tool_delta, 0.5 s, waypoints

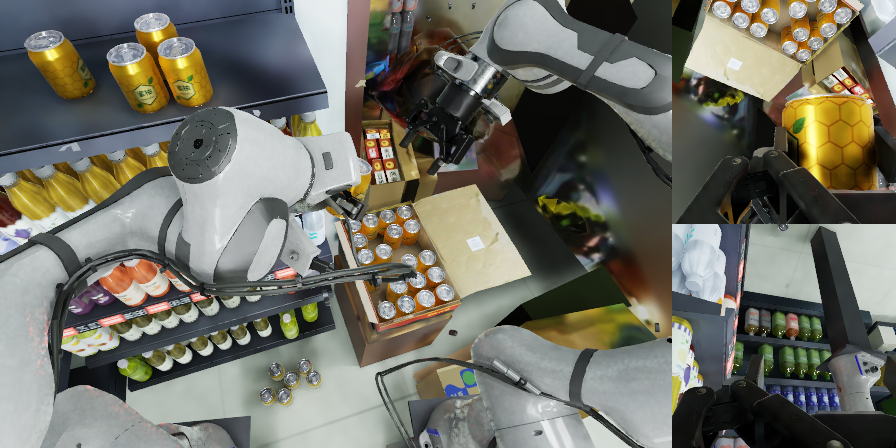R 166 557 524, -50 80 -33, 49 -5 -87, 89. L 11 492 380, 36 81 47, -78 -1 63, 64. Camera 410, 0 84 55, 100 0 0

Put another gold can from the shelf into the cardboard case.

R377529466483488470500 L456480571506509506460
